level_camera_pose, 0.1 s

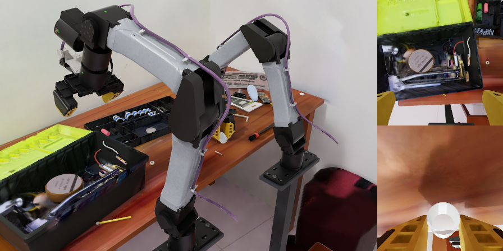R 112 709 1122, 14 93 -35, 92 1 39, 29. L -243 427 820, -33 89 32, 72 1 70, 93. Camera 733, 0 51 86, 100 0 0
R528677530514593465592501539029 L439607455467589532572501570093

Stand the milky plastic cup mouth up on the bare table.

R527662530509595472592503539025
